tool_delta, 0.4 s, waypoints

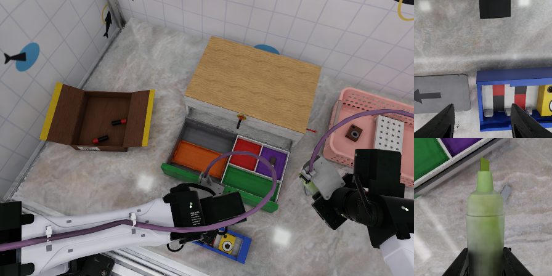R 261 617 112, -7 95 31, 78 -14 61, 24. L -21 680 62, 6 100 8, 91 -2 -40, 42. Camera 753, 0 92 38, 100 0 0

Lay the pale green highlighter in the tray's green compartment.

R596432530518502451489 L539364481502507532495
